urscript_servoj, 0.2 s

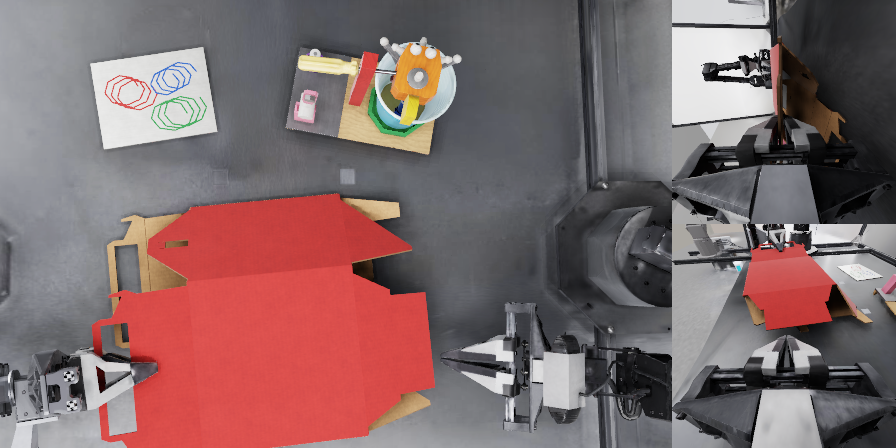R joints 65 11 73 71 -67 -8, -124 -206 58, 4 93 -38, 100 -4 0, 0. L joints -56 13 68 117 76 -81, -123 160 90, 10 -98 -18, 0 18 -98, 2. Camera 1 -9 867, 6 -7 -100, -2 -100 7
servoj([1.1339, 0.1916, 1.2658, 1.2380, -1.1648, -0.1347]) # right
rq_move(255) # right
servoj([-0.9760, 0.2336, 1.1890, 2.0406, 1.3183, -1.4136]) # left
rq_move(244) # left

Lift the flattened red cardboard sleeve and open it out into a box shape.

servoj([-1.0449, 0.2510, 1.1107, 1.9695, 1.3059, -1.3594]) # left
rq_move(255) # left
